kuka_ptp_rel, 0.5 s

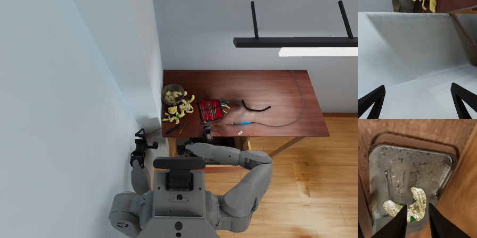R joints -46 -40 89 107 61 22 54, 410 2 -122, 15 27 -95, -22 95 23, 29. L joints -25 -10 9 -139 -90 -14 46, 443 248 126, 92 -1 -39, -39 1 -92, 89. Camera 5 -11 1278, 43 2 -90, 2 -100 -2

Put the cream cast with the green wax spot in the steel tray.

R: PTP_REL {A1 -0.14, A2 -0.23, A3 -0.40, A4 0.68, A5 -0.44, A6 0.13, A7 0.69}
R: GRIP(29.0)
L: GRIP(89.1)
